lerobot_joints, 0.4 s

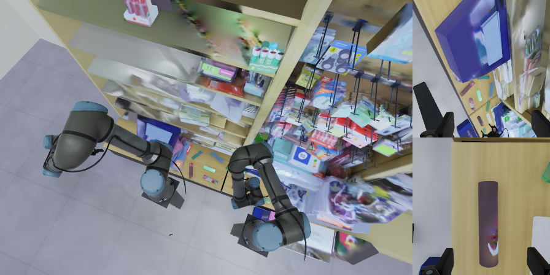R joints -51 -194 -110 35 94 -58, 306 -187 78, -2 9 -100, 99 12 -1, 85. L joints 16 -119 -109 -77 71 37, 100 740 586, 48 -42 -77, 81 -12 57, 88. Camera -68 -25 1875, 34 15 -93, 41 -91 0
{"right_j1.pos": -50.9, "right_j2.pos": -193.8, "right_j3.pos": -109.8, "right_j4.pos": 34.7, "right_j5.pos": 93.8, "right_j6.pos": -57.9, "right_grip.pos": 97, "left_j1.pos": 16.2, "left_j2.pos": -119.2, "left_j3.pos": -109.0, "left_j4.pos": -77.2, "left_j5.pos": 71.4, "left_j6.pos": 37.4, "left_grip.pos": 100}

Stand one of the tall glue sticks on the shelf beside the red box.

{"right_j1.pos": -48.0, "right_j2.pos": -195.7, "right_j3.pos": -107.0, "right_j4.pos": 34.1, "right_j5.pos": 93.0, "right_j6.pos": -54.6, "right_grip.pos": 63, "left_j1.pos": 16.2, "left_j2.pos": -119.2, "left_j3.pos": -109.0, "left_j4.pos": -77.2, "left_j5.pos": 71.4, "left_j6.pos": 37.4, "left_grip.pos": 100}
